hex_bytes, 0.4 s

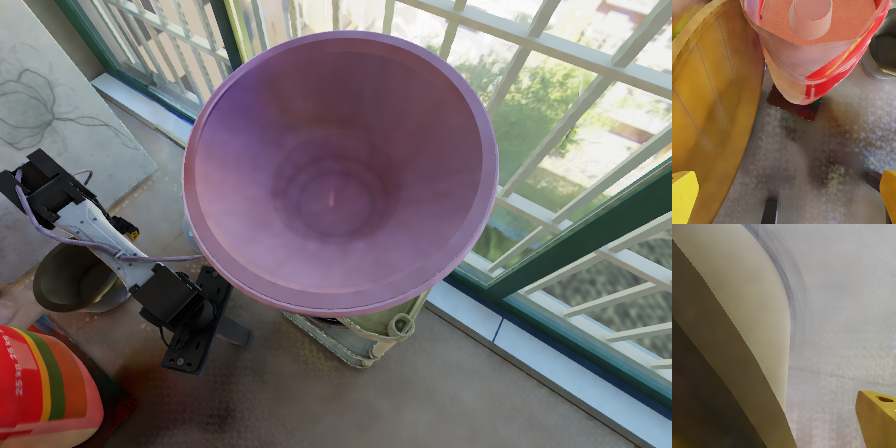R -659 868 376, -7 98 -19, 52 20 83, 66. L -512 326 -154, -48 87 11, 21 -1 98, 94. Camera 958, 0 89 46, 100 0 0

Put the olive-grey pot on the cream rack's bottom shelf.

7FF80A8428008008004F3800800800800800800000
